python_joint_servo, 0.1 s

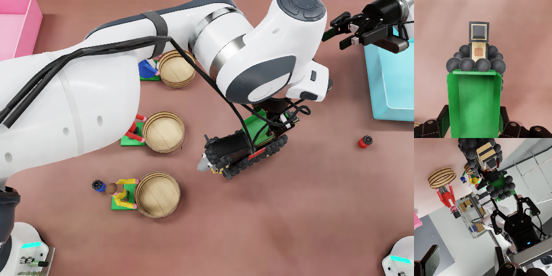R joints 18 40 -25 -95 72 63 68, 510 -282 258, -50 86 -11, -77 -39 50, 63. L joints -79 34 18 -82 -14 112 2, 302 -109 221, -5 0 -100, -86 -52 4, 55. Camera -4 -1 896, 36 3 -93, 3 -100 -2
right.servo_j([0.314, 0.700, -0.430, -1.660, 1.263, 1.095, 1.192])
right.gripper.move(0.063)
left.servo_j([-1.375, 0.596, 0.315, -1.427, -0.238, 1.960, 0.027])
left.gripper.move(0.055)

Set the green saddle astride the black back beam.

left.servo_j([-1.370, 0.681, 0.316, -1.305, -0.219, 1.918, 0.010])
left.gripper.move(0.014)
